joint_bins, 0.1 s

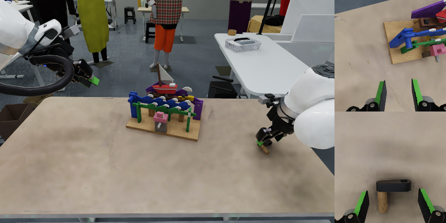R joints 37 -24 -43 -160 -35 153 14, 422 -407 38, 27 -1 -96, 22 -97 7, 75. L joints 17 -21 -21 -135 -52 128 45, 512 255 235, 32 -55 -78, -38 -82 43, 41. Camera -75 5 557, 79 -3 -61, -2 -100 2

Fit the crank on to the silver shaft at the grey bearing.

129 131 127 128 128 131 128 218 128 128 128 128 128 128 128 117
